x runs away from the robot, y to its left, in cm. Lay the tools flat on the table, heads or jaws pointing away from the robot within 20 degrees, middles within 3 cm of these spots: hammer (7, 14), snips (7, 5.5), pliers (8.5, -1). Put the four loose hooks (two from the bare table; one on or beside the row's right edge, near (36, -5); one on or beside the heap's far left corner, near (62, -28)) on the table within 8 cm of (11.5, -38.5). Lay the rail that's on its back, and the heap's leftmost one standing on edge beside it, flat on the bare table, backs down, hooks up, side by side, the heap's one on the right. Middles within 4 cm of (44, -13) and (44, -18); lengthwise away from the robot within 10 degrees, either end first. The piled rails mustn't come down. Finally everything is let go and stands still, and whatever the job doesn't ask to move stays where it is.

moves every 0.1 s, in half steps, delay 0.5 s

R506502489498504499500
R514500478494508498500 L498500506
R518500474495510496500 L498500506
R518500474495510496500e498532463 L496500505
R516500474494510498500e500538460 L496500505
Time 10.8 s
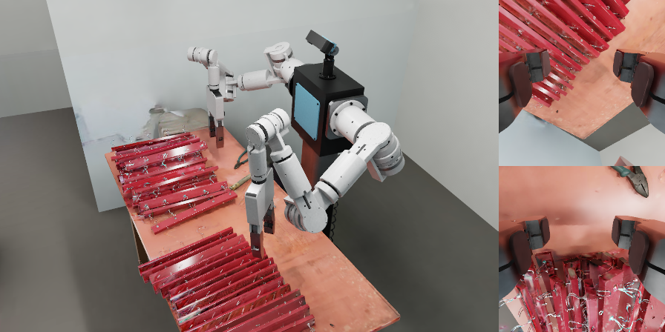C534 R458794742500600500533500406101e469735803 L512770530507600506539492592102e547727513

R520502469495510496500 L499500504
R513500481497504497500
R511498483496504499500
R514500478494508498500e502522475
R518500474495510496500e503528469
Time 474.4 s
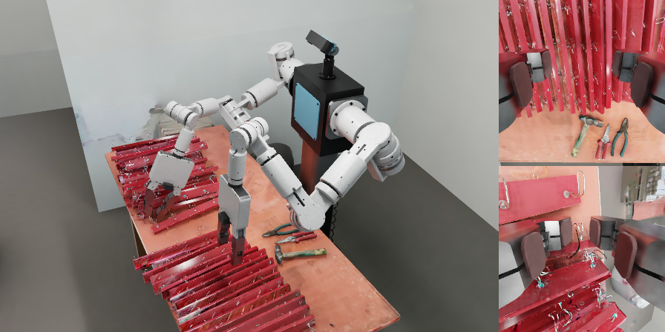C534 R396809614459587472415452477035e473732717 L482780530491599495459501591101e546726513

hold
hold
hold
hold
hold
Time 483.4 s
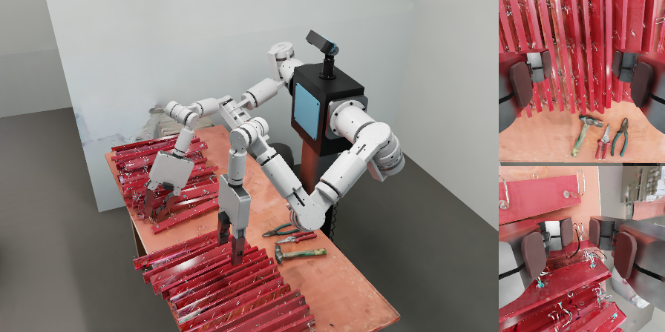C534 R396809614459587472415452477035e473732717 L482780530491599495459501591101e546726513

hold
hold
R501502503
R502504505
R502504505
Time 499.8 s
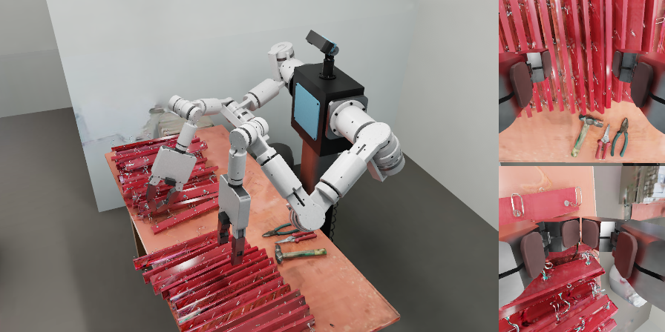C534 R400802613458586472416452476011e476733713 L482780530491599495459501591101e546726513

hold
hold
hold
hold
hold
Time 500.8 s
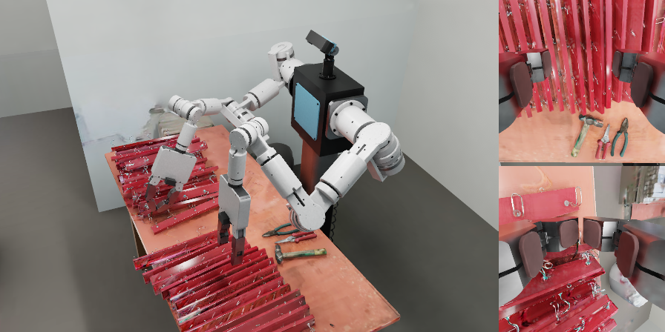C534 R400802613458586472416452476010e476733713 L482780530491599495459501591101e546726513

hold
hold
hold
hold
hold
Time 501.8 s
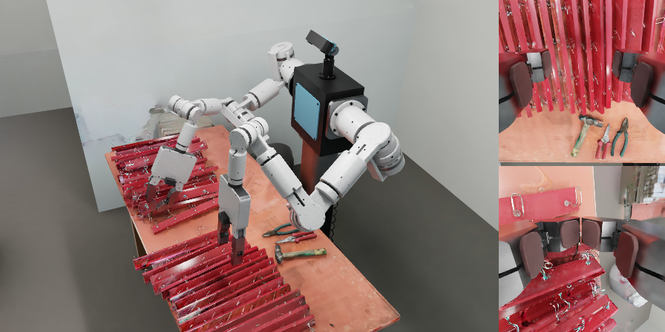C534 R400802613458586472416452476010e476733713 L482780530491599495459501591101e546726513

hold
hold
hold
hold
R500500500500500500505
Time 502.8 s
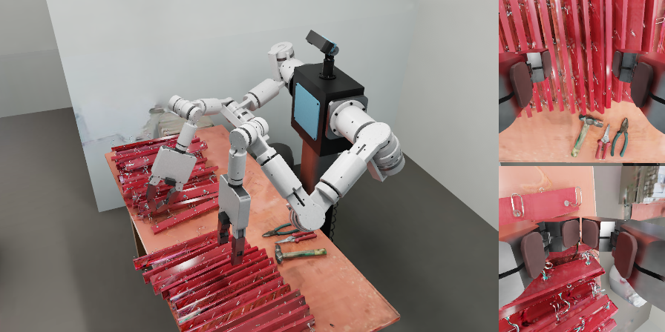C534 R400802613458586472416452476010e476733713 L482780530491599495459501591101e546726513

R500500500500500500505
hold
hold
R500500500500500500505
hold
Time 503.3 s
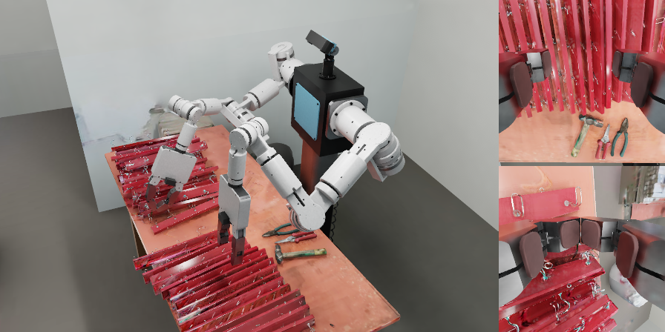C534 R400802613458586472416452476009e476733713 L482780530491599495459501591101e546726513

hold
hold
hold
R500500500500500500505
hold
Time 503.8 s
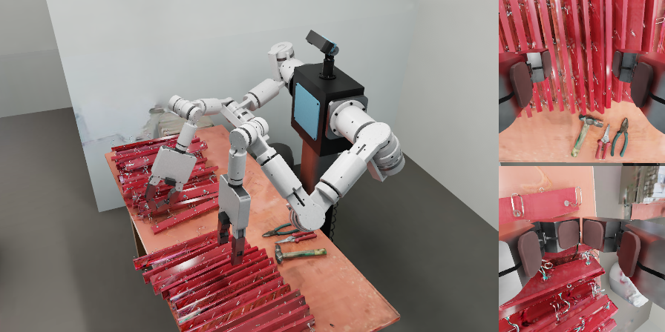C534 R400802613458586472416452476008e476733713 L482780530491599495459501591101e546726513

hold
R500500500500500500505
hold
hold
R500500500500500500505
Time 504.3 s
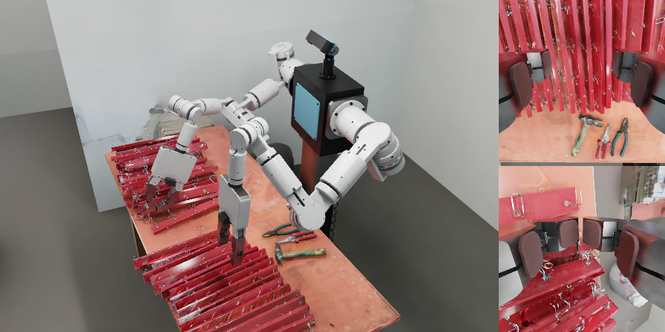C534 R400802613458586472416452476009e476733713 L482780530491599495459501591101e546726513

hold
hold
hold
hold
hold
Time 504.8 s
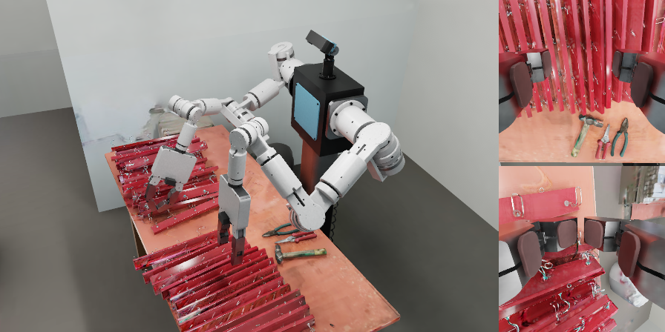C534 R400802613458586472416452476011e476733713 L482780530491599495459501591101e546726513

hold
hold
hold
hold
hold
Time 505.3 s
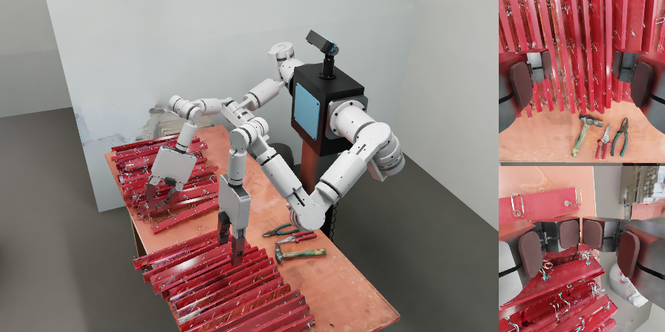C534 R400802613458586472416452476009e476733713 L482780530491599495459501591101e546726513

hold
hold
hold
hold
hold
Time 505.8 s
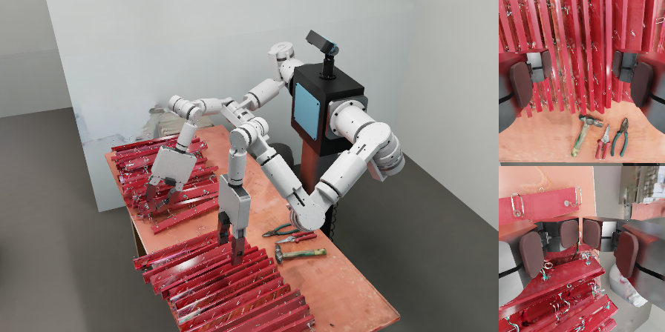C534 R400802613458586472416452476009e476733713 L482780530491599495459501591101e546726513

hold
hold
hold
hold
hold
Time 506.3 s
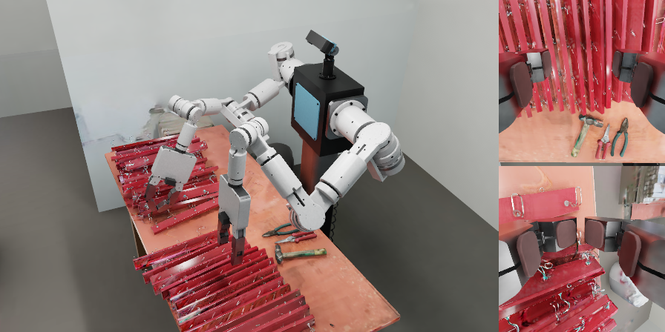C534 R400802613458586472416452476011e476733713 L482780530491599495459501591101e546726513

hold
hold
hold
hold
hold
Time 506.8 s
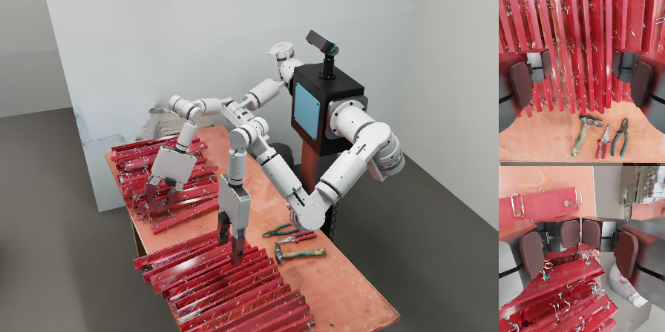C534 R400802613458586472416452476010e476733713 L482780530491599495459501591101e546726513

hold
R501498498500500500505
hold
hold
R500500500500500500505
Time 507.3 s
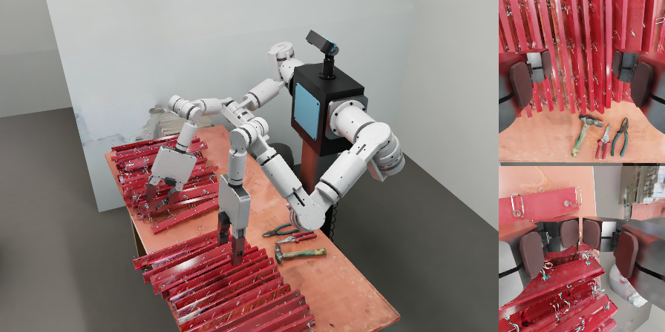C534 R400802613458586472416452476009e476733713 L482780530491599495459501591101e546726513

hold
hold
hold
hold
hold
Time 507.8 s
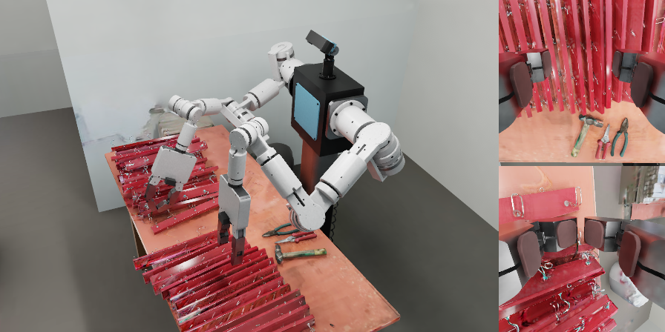C534 R400802613458586472416452476011e476733713 L482780530491599495459501591101e546726513

R500500500500500500505
hold
hold
R500500500500500500505
hold
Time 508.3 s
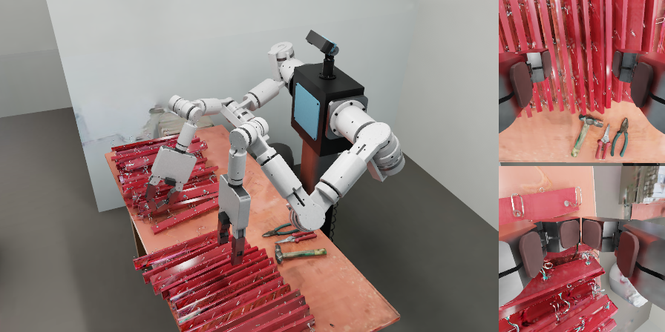C534 R400802613458586472416452476009e476733713 L482780530491599495459501591101e546726513

hold
hold
hold
hold
hold
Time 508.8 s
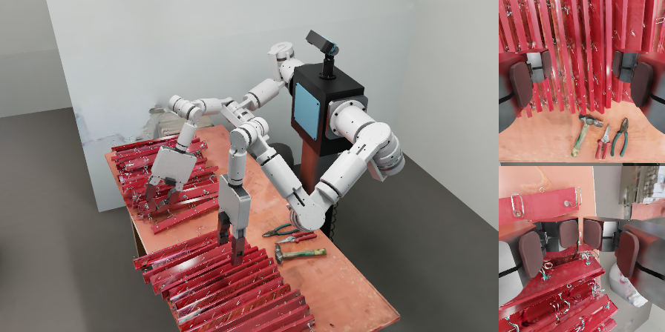C534 R400802613458586472416452476009e476733713 L482780530491599495459501591101e546726513

hold
hold
hold
hold
hold
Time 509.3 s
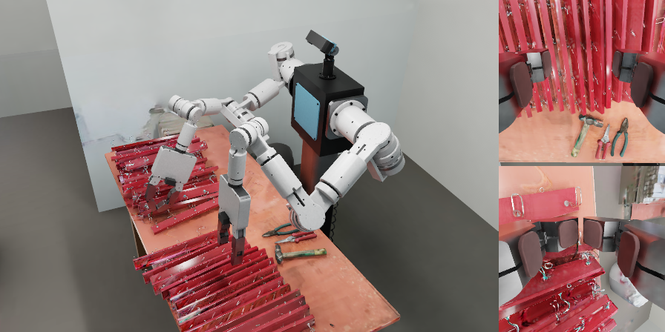C534 R400802613458586472416452476010e476733713 L482780530491599495459501591101e546726513

hold
R500500500500500500505
hold
hold
hold
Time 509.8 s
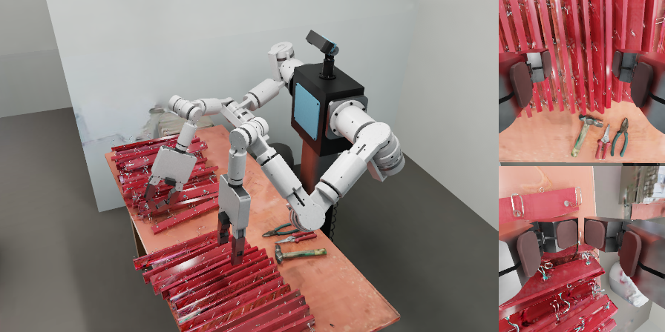C534 R400802613458586472416452476008e476733713 L482780530491599495459501591101e546726513

hold
hold
hold
hold
hold
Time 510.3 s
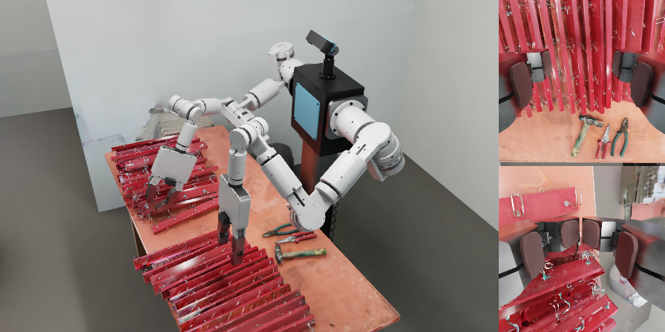C534 R400802613458586472416452476009e476733713 L482780530491599495459501591101e546726513

hold
hold
hold
hold
hold
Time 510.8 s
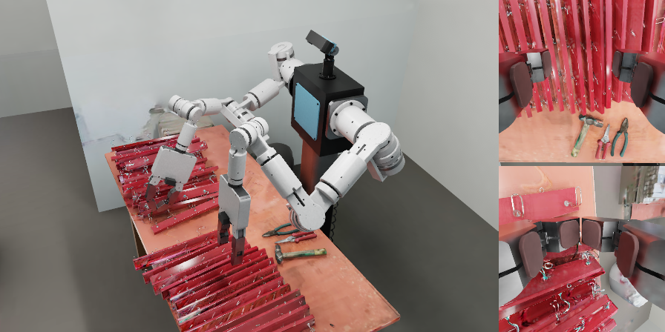C534 R400802613458586472416452476009e476733713 L482780530491599495459501591101e546726513

hold
hold
hold
hold
hold
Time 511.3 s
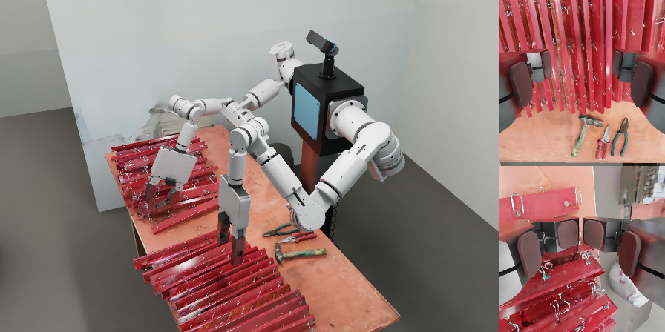C534 R400802613458586472416452476007e476733713 L482780530491599495459501591101e546726513

hold
hold
R500502500500500500505
hold
hold
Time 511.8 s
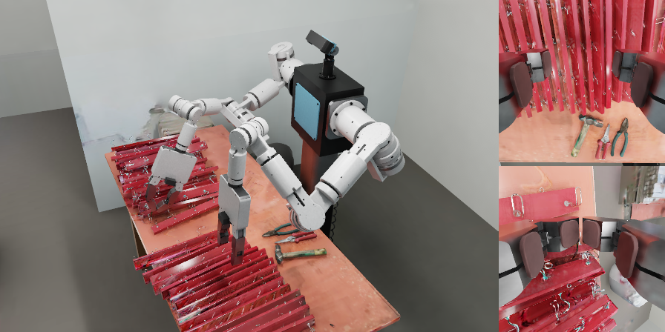C534 R400802613458586472416452476010e476733713 L482780530491599495459501591101e546726513

hold
hold
hold
hold
hold
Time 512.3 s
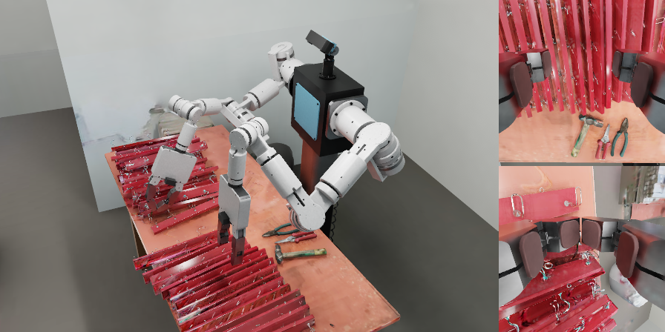C534 R400802613458586472416452476009e476733713 L482780530491599495459501591101e546726513

hold
hold
hold
hold
hold
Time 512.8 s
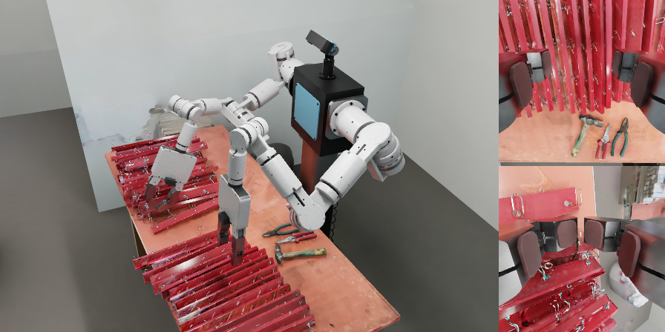C534 R400802613458586472416452476010e476733713 L482780530491599495459501591101e546726513

hold
hold
hold
hold
hold
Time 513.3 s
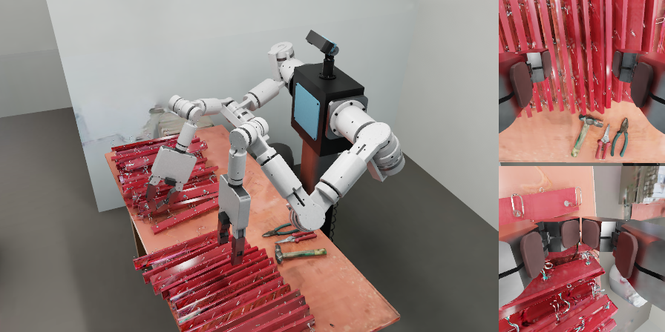C534 R400802613458586472416452476010e476733713 L482780530491599495459501591101e546726513

hold
hold
hold
hold
hold
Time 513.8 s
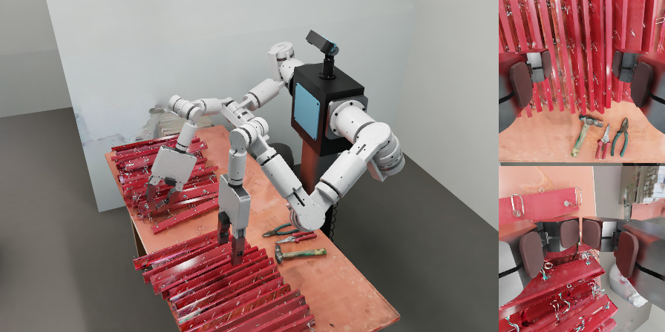C534 R400802613458586472416452476009e476733713 L482780530491599495459501591101e546726513

hold
hold
hold
hold
hold
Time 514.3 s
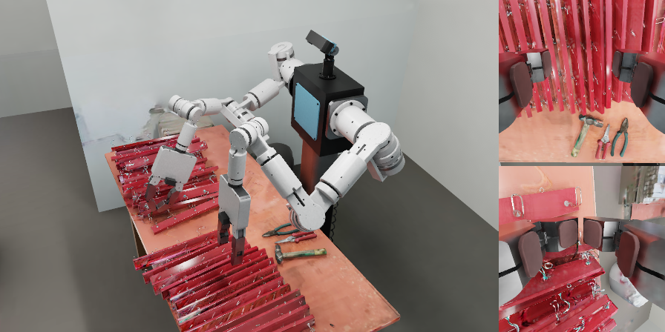C534 R400802613458586472416452476011e476733713 L482780530491599495459501591101e546726513

hold
hold
hold
hold
hold
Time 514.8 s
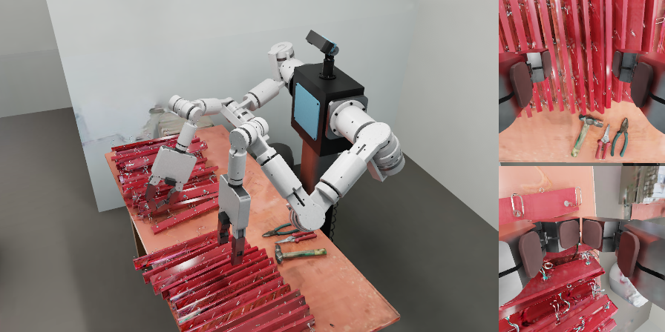C534 R400802613458586472416452476009e476733713 L482780530491599495459501591101e546726513

hold
hold
hold
hold
hold
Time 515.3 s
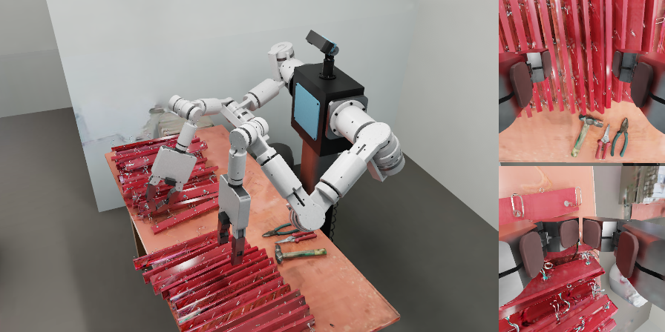C534 R400802613458586472416452476009e476733713 L482780530491599495459501591101e546726513

hold
hold
hold
R499502508500500500518
R498506512500500500514
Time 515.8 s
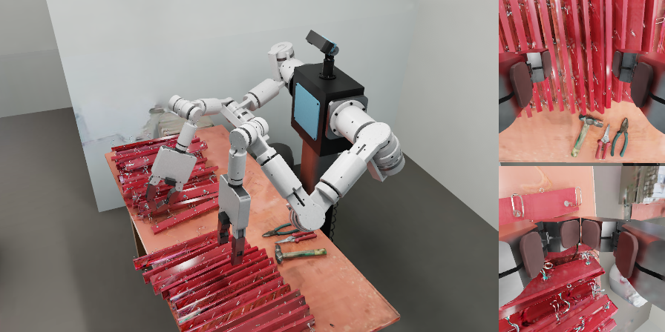C534 R400802613458586472416452476010e476733713 L482780530491599495459501591101e546726513

R497508514500500500505
R498508512e481492523
R497508508500500500514e478486526
R488508515502500501511
R494506511
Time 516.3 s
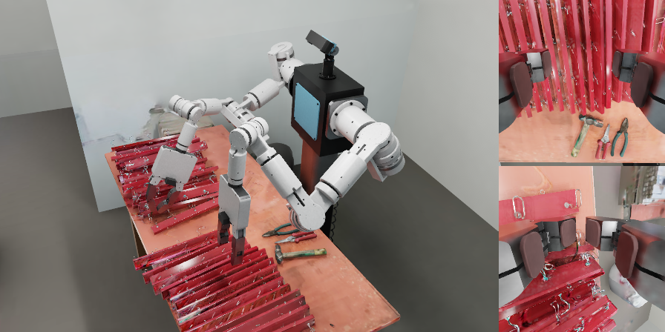C534 R400802612458586471416451476022e476733714 L482780530491599495459501591101e546726513

R497506508
R496506505e485488518
R499504504e482482519
R490504509
R494506504
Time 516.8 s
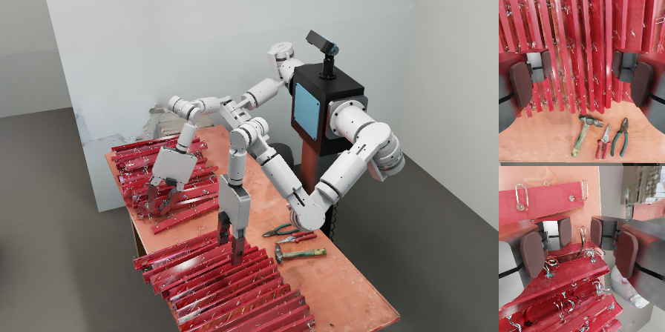C534 R400804615459587471416452475035e473733718 L482780530491599495459501591101e546726513

R498506499
R498506499
R498504499
R498504499
R497506501
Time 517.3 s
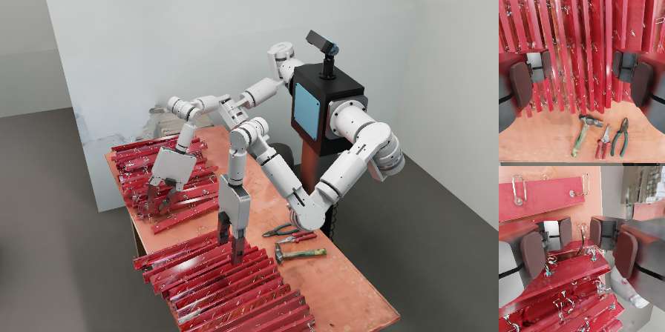C534 R399805616459587471416452475035e471732720 L482780530491599495459501591101e546726513

R497504501
R498504499
R498504499
R500504500e494494506
R500506500e494492506
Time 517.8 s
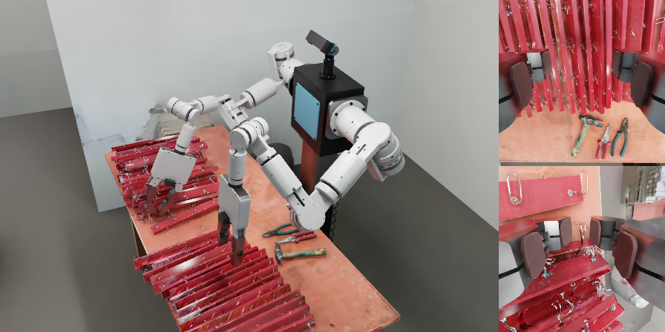C534 R398806616459587471416452476035e471732720 L482780530491599495459501591101e546726513

R496506501
R496504501
hold
hold
hold
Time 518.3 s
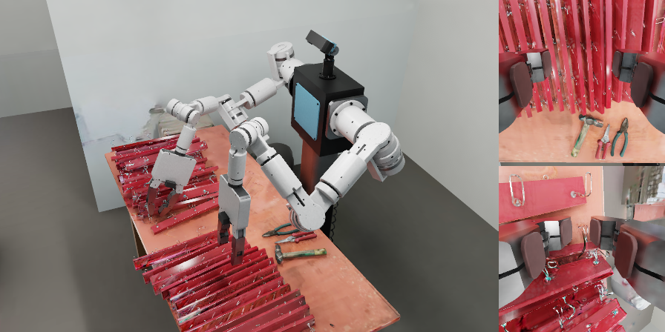C534 R399808616460587471416452475035e471732720 L482780530491599495459501591101e546726513

hold
hold
hold
hold
hold
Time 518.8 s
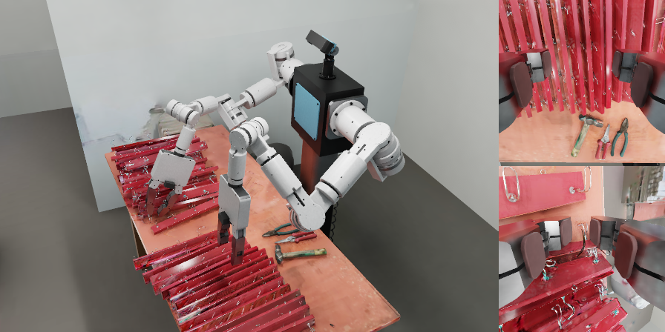C534 R398809616459587472416452475035e471732721 L482780530491599495459501591101e546726513

hold
hold
hold
hold
hold
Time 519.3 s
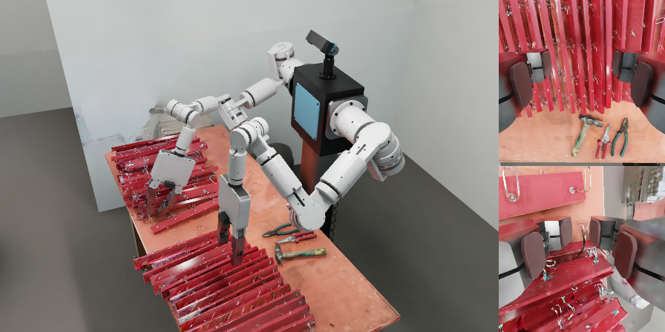C534 R398809616459587472416452475035e471732721 L482780530491599495459501591101e546726513

hold
hold
hold
hold
hold
